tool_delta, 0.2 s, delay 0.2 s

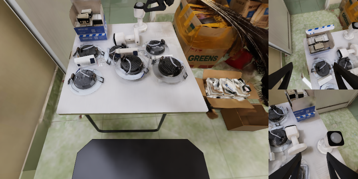R 52 221 483, -66 70 28, 32 -8 94, 49. L -238 127 393, 11 70 70, 99 0 -16, 80. Base. Camera 360, 0 87 50, 100 0 0

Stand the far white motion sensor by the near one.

R514456527511456482501 L500500500500500500501 B500500500
